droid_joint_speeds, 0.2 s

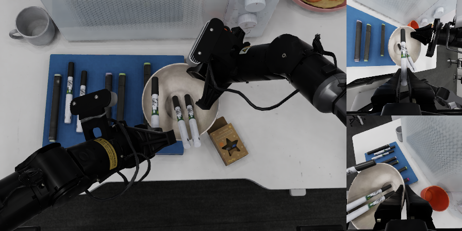R joints 23 99 -62 47 36 -72, 339 -55 147, 22 59 -78, 89 -45 -9, 6. L joints -55 78 -47 -4 26 -59, 203 23 198, 35 -51 -78, 5 -82 56, 13. Camera 84 -9 856, 23 0 -97, -2 -100 0

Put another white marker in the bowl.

[0.00, 0.00, 0.00, 0.00, 0.00, 0.00, 1.00, 0.19, 0.38, -0.39, -0.80, 0.43, 0.52, 1.00]
